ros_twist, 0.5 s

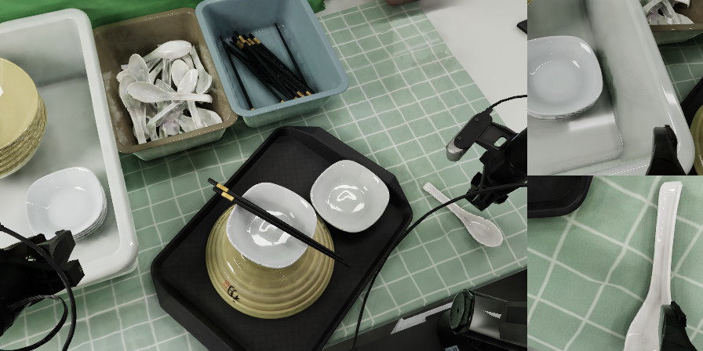R 188 -409 83, 4 6 -100, 50 -87 -4, 29. L 237 207 252, 70 -34 -63, -25 -94 23, 29. Camera 7 21 749, 43 -14 -89, -31 -95 0

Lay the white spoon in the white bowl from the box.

right_twist: {linear: {x: -0.011, y: 0.013, z: -0.069}, angular: {x: -0.03, y: 0.08, z: -0.04}}
right_gripper: {position: 0.030}
left_twist: {linear: {x: 0.000, y: 0.000, z: 0.000}, angular: {x: 0.00, y: 0.00, z: 0.00}}
left_gripper: {position: 0.030}
